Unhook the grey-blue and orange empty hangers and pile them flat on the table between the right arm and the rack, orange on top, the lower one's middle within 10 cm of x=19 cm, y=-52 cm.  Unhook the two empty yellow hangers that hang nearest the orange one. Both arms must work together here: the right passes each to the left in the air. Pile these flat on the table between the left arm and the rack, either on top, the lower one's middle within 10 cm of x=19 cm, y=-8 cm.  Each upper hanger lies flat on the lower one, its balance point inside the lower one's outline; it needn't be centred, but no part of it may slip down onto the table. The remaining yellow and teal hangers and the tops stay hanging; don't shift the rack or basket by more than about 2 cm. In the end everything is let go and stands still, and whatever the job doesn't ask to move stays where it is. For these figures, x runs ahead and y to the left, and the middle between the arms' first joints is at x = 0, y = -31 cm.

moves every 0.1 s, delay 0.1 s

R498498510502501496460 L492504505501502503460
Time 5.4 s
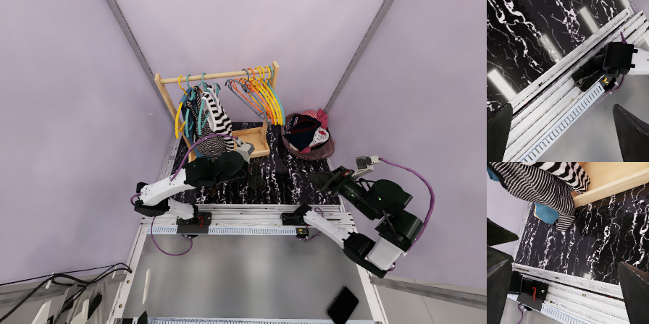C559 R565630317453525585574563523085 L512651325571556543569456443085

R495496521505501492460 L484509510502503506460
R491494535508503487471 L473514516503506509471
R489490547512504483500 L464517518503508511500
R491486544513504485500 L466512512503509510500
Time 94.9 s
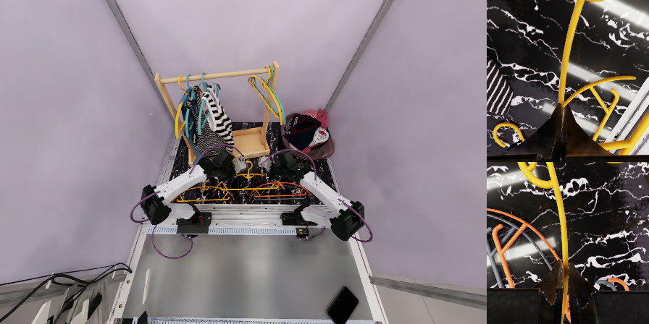C559 R528701351434570526526489596006 L479704348541587528540510409005

R500500500500500500523
L501498502
L503498503
L503498503
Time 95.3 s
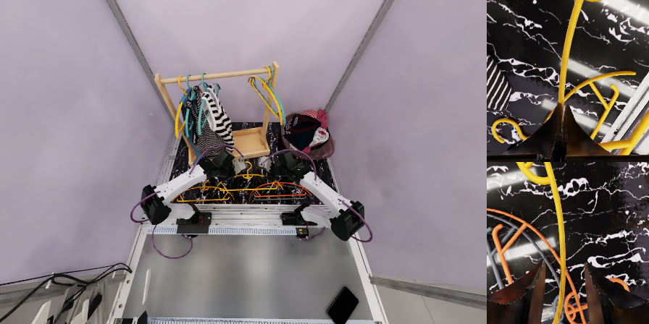C559 R528701351434570526526489596030 L478704348540588527540510409005

L503498503
R506494498500500500514 L503497503
R512488496500500500514 L503497503
R524480496501502500540 L503497503
R532472498501503500540 L503497503
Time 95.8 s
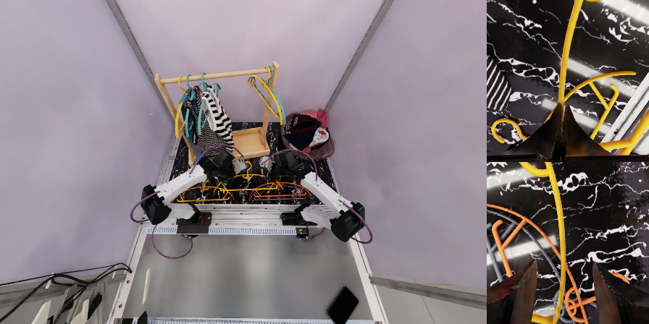C559 R530701351435571526527489596044 L478704348539588527540510409005

R536471505502507501532 L494502504500502500496
R537476510501510501509 L484509504497504502496
R535486510500511501500 L471517504494506505496
R532489509499511500500 L463524500490508506496
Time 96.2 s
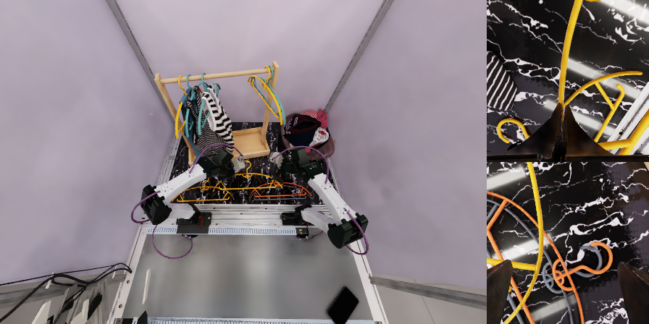C559 R543694354439570536539488591085 L477704350540588528539511409005

R523488507500508501500 L466527492488510507496
R518486506502506501500 L464532484485511507496
R516486505502505501500 L462533480484512506496
R513487504502504501500 L466530479485511504496
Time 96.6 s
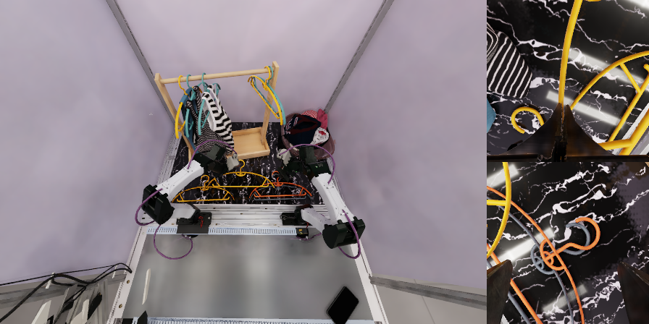C559 R553694356444572542550490586085 L467708354536591522536509407005

R506487503502502501500 L462529479484510503496
R500489501502499502500 L463528477484511502496
R497489501503498502500 L470525476485510501496
R497489501503498502500 L467525475485508500496
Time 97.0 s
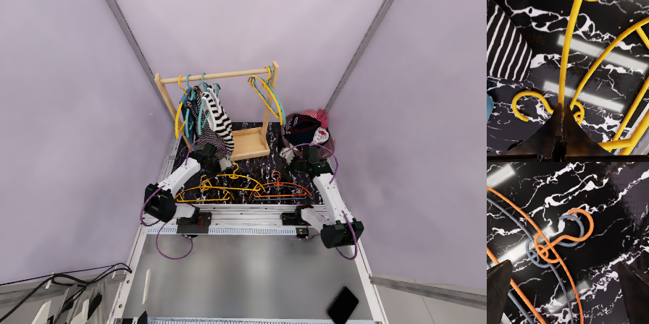C559 R556693357446572544554490584085 L455714355534593514531503405005

R497489502503498501500 L466524474486508499496
R497490502502498501500 L475520474487507498496
R498492502 L471519474487506497496
R498495501 L472518472487506496496
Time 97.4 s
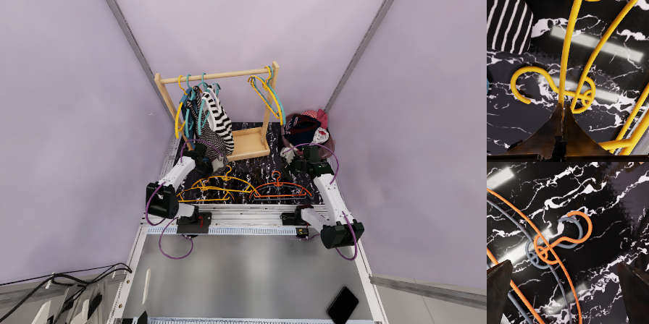C559 R555691357445571545553489584085 L444718355533594508529498404005

L468518471488505494496
L465517470488503493496
L469514472491503492496
L471513473492502491496
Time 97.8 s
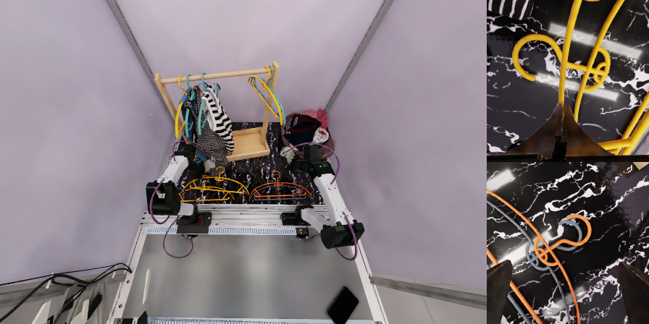C559 R555691357444570544553488584085 L432720355534594507529496404005

L471511475495501491496
L474510476496500491496
L488509476496501491496
L494508477496502491496
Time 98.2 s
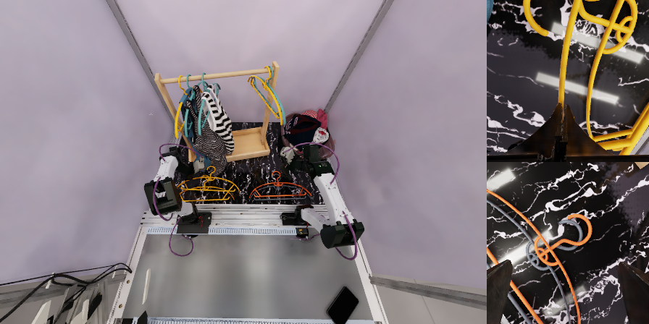C559 R555691357444570544552489584085 L417722354535593511534499406005

L499508479497502491496
L498508479497500490496
L499507479496499491496
L507507480495501490496
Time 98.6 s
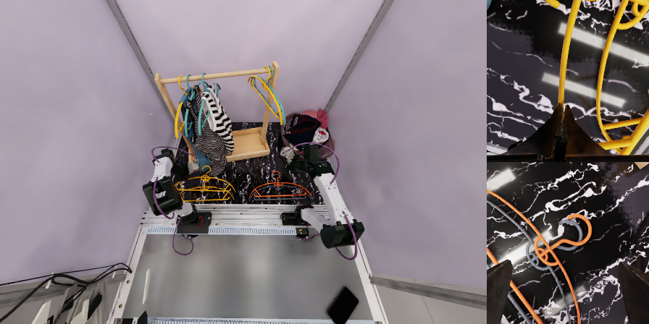C559 R555691357444570544552489584085 L410722354535592516535503406005

L510507481495501491496
L511506482495501490496
L509506481496499491496
L509506482496499490496
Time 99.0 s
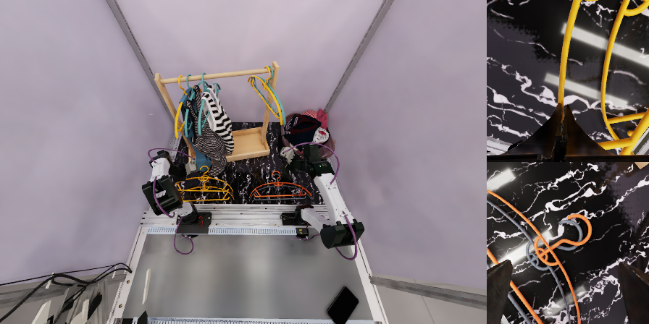C559 R555691357444570544552489584085 L408722354535592517535504406005

L509505482496499491496
L510505483496500490496
L513505484496500491496
L516505484495500490496
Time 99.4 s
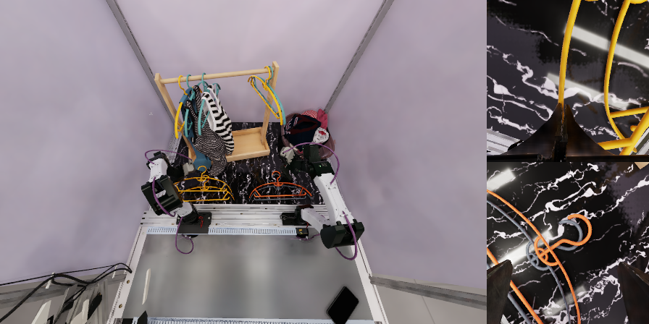C559 R555691357444570544552489584085 L405722353535592519536506407005

L518504485495500491496
L518504485495500491496
L518505484495500491496
L518504484495500491496
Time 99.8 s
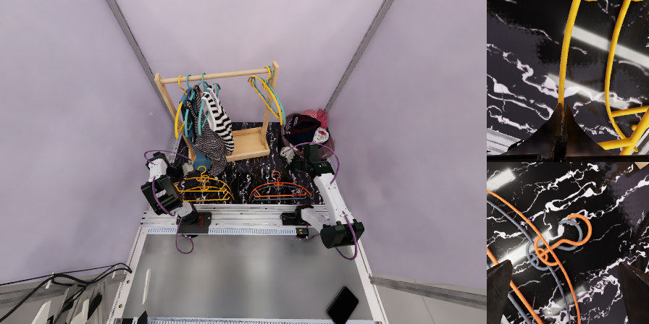C559 R555691357444570544552489584085 L404723353535591519536506407005

L517505485495500491496
L514504486495500493496
L509502491497500496496
L504501495498500498496
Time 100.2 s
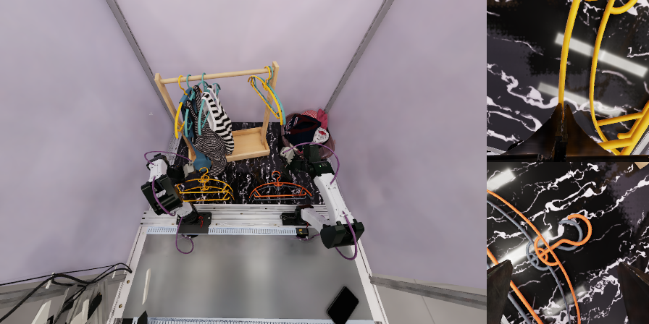C559 R555691357444570544552489584085 L407723350541590517536501407005

L501500498
hold
hold
L498500501
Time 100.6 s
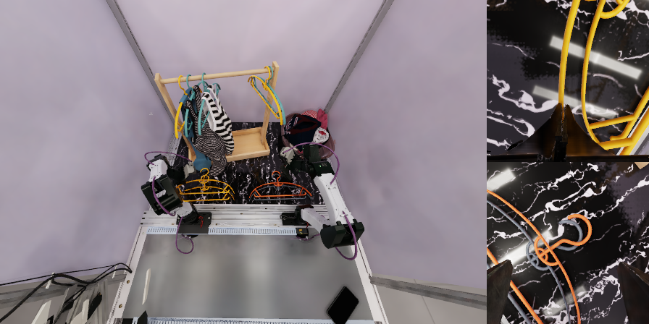C559 R555691357444570544552489584085 L409724349543589515536498407005

L498500501
L498500501
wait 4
L498505500
L498510498500499500496
L497517497
L497520496500498500496
L497517498
L497514500
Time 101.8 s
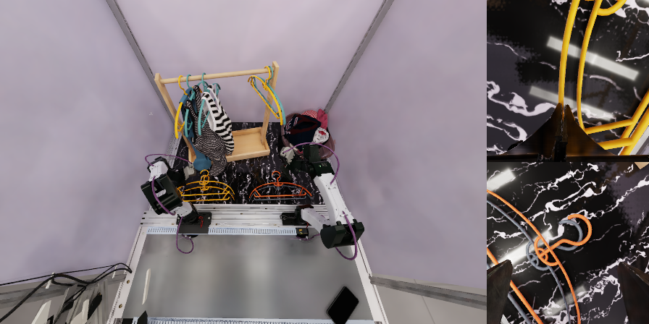C559 R555691357444570544552489584085 L409728347544589515538497407005

L498512502
L498513501
L499513501
L498512501
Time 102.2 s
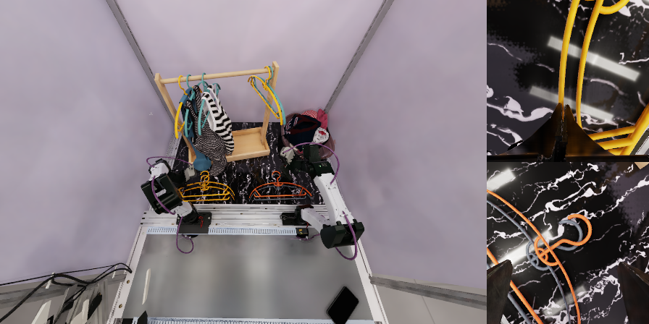C559 R555691357444570544552489584085 L408731347543589516538498408005

L498512502
L499509502
L499507501
L499504501
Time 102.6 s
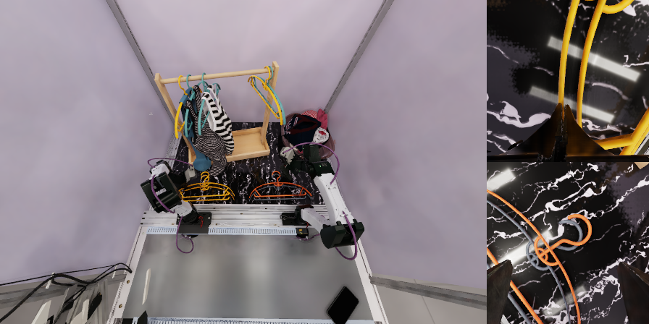C559 R555691357444570544552489584085 L408734347543589516538498408005

L499503501
L500503500
L500503500
L500502500
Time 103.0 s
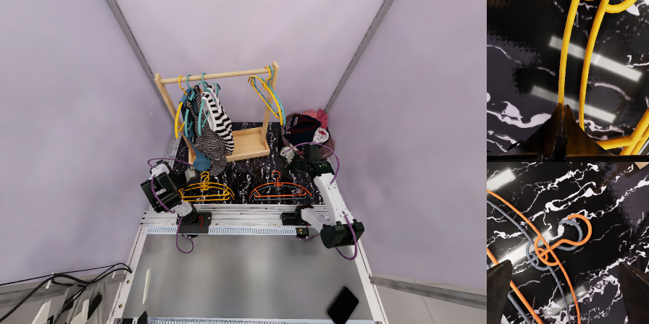C559 R555691357444570544552489584085 L408734347543589516538499408005

hold
hold
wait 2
L500500499500499500514
L500500499500499500512
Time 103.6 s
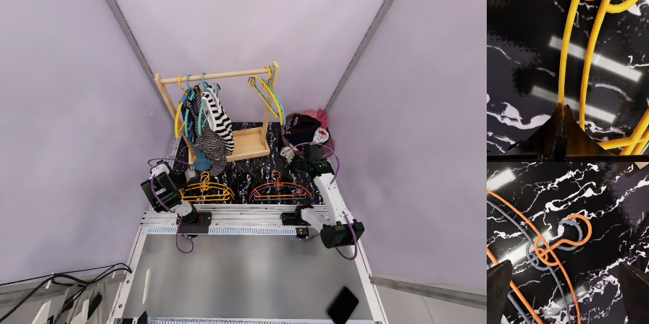C559 R555691357444570544552489584085 L408734347543589516538499408005

L500500499500499500510
hold
hold
hold
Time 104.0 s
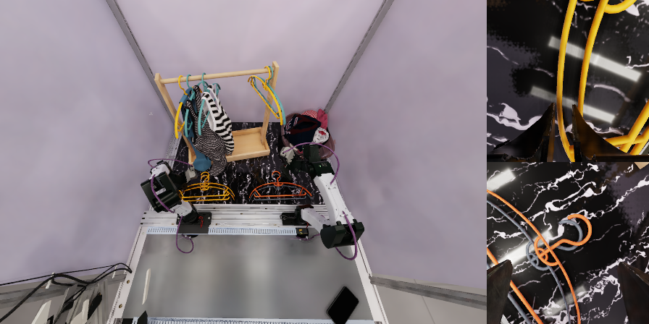C559 R555691357444570544552489584085 L408735347543589516538498408016

L499492501
L499484502
L499472501
L497459502
L493451500501500501540
L492450495500500500540
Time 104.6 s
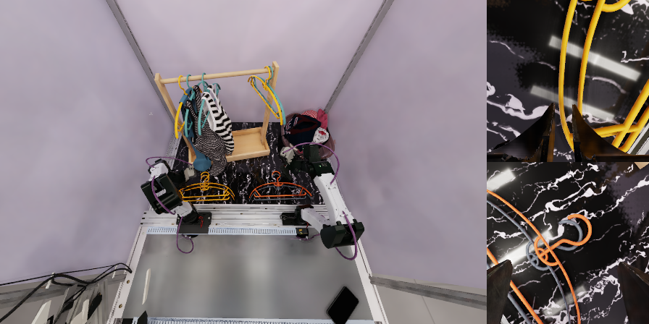C559 R555691357444570544552489584085 L408730347543589516538498408016

L492453488499500499540
L492456484498501499531
L494460483498503499526
L496464484498503499513
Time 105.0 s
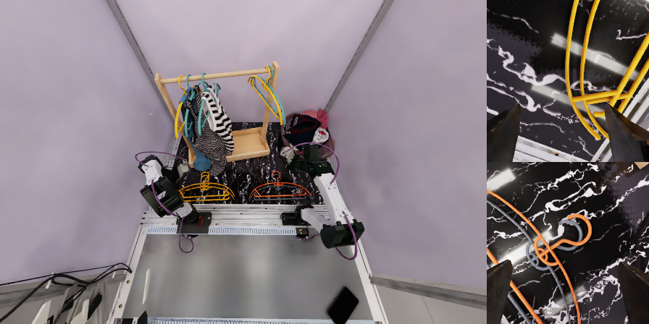C559 R555691357444570544552489584085 L403716346542589519542500409077

L500475487498504500500
L502483490498504500500
L502489494499503501500
L500491496500503501500
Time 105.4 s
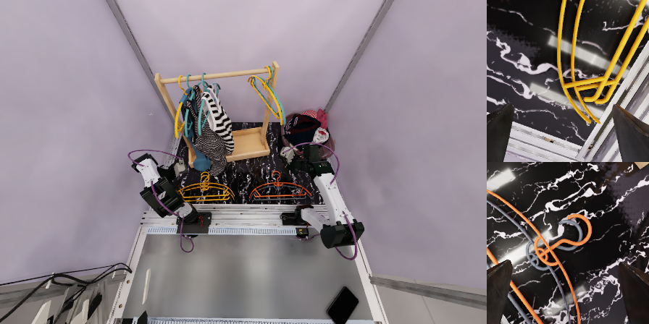C559 R555691357444570544552489584085 L403711343544588518541498409084

L498491498500502502500
L498491499500502502500
L498492499
L499495499
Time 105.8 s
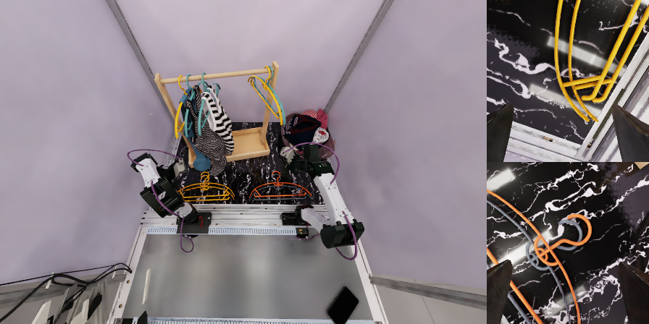C559 R555691357444570544553489584085 L403709343544588517540498408084

L499499498
L500500499
hold
hold
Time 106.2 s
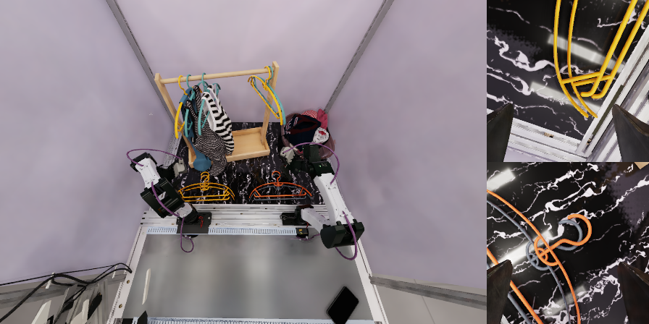C559 R555691357444570544553489584085 L403708342543589516539498408084

hold
hold
hold
hold
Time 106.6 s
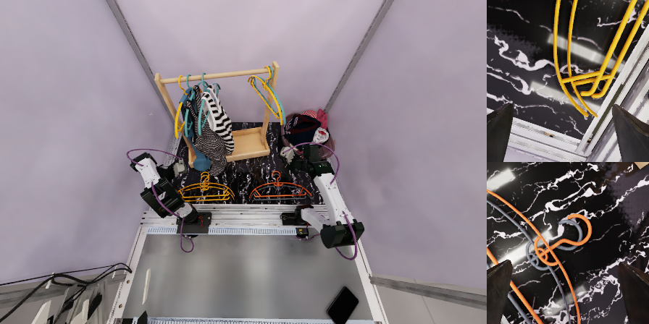C559 R555691357444570544553489584085 L402708342543589516539498408084

hold
hold
hold
hold
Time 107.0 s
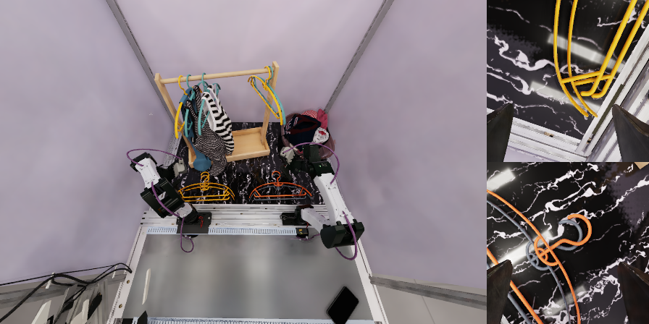C559 R555691357444570544553489584085 L402708342543589516539498408084

hold
hold
hold
hold
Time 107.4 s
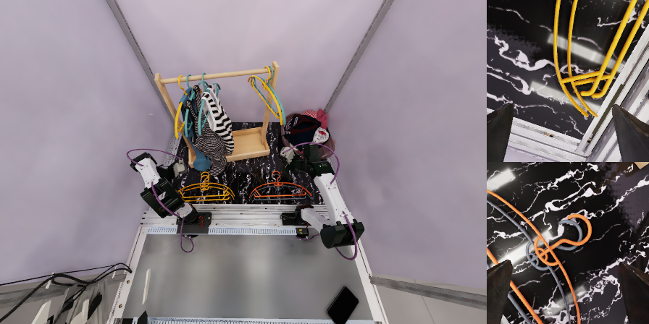C559 R555691357444570544553489584085 L402708342543589516539498408084

done
